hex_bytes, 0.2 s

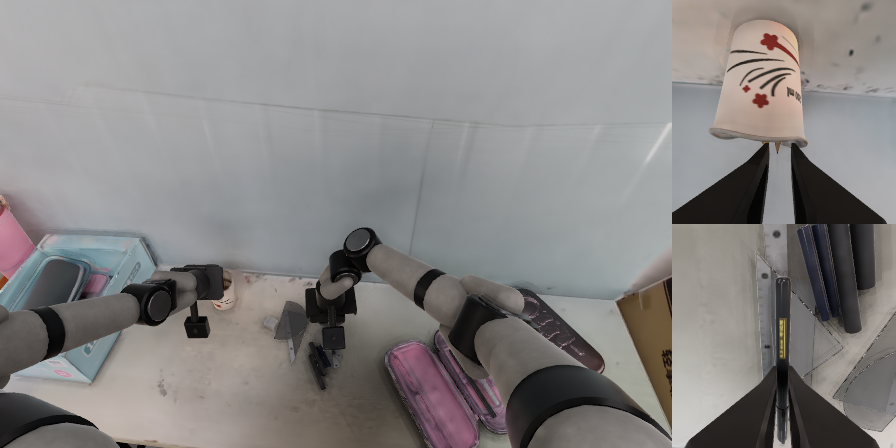R -23 774 473, -1 100 -1, -100 -1 -7, 8. L -288 699 550, 0 66 75, -100 0 0, 16. Camera 792, -1 70 71, 100 2 0

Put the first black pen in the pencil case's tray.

7FA8007A47FC803815FFF7B38077A17FD808802D01
